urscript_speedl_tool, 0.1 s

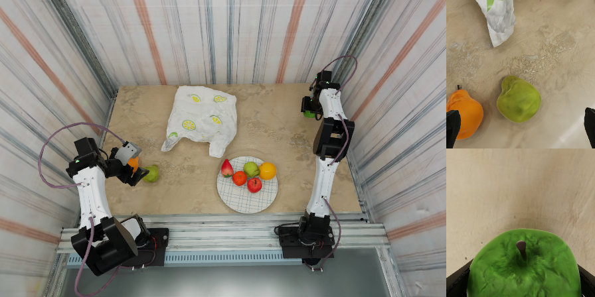R 402 911 732, 7 94 34, 99 -1 -17, 64. L -326 802 398, 40 77 49, 77 1 -64, 94. Camera 965, -1 87 50, 100 1 0

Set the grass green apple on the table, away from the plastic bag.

speedl(in_tool([-0.008, 0.004, 0.009, 0.00, 0.00, 0.00]), a=5) # right
rq_move(10) # right
speedl(in_tool([0.000, 0.000, 0.000, 0.00, 0.00, 0.00]), a=5) # left
rq_move(1) # left
